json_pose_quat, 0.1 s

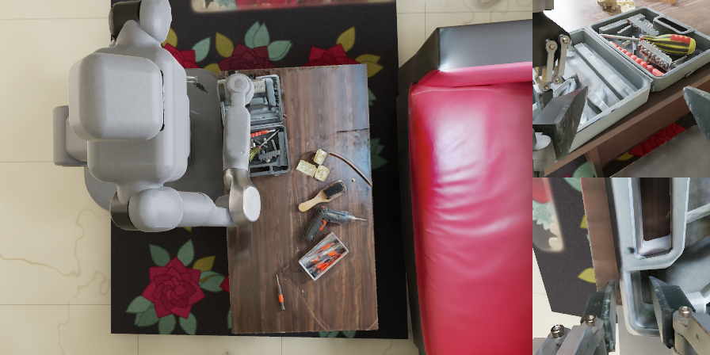R 150 188 28, -17 25 -95, 8 -96 -27, 28. L 66 101 115, 78 -48 -41, -52 -85 0, 72. Camera 327 -140 1992, -3 0 -100, 100 -1 -3
{"right": {"position": [0.150, 0.188, 0.028], "rotation": [0.132, -0.987, -0.052, 0.078], "gripper": 0.028}, "left": {"position": [0.066, 0.101, 0.115], "rotation": [0.147, 0.807, -0.227, 0.524], "gripper": 0.072}}

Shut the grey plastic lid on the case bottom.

{"right": {"position": [0.149, 0.189, 0.026], "rotation": [0.132, -0.987, -0.053, 0.078], "gripper": 0.000}, "left": {"rotation": [0.147, 0.807, -0.228, 0.524], "gripper": 0.071}}
